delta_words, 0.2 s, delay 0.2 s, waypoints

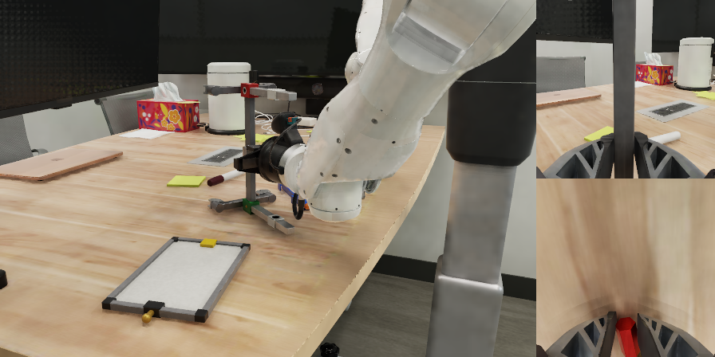R 189 281 1067, -17 98 11, -53 1 -85, 13. L -33 174 797, -49 0 87, 87 0 49, 11. Camera 294, 0 27 96, 100 0 0

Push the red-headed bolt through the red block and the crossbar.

R up 10 tipaway 0 close 13 L right 0 tipaway 0 close 11
